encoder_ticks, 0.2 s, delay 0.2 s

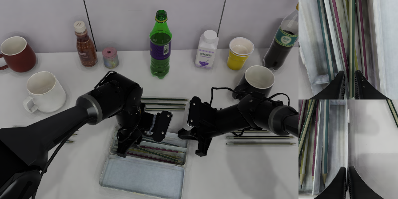R joints 14 110 -58 60 41 -112, 339 -82 29, 12 65 -75, 98 -20 -1, 2. L joints -37 116 -89 -3 66 71, 312 42 41, -5 -8 -100, -94 33 2, 11. Camera 5 1 713, 55 1 -84, 0 -100 -1
2203,3294,1383,2734,2510,779,2,1622,3365,1033,2011,2799,2855,11

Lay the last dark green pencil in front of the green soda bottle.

2203,3294,1383,2734,2510,779,0,1617,3362,1047,2011,2787,2852,10
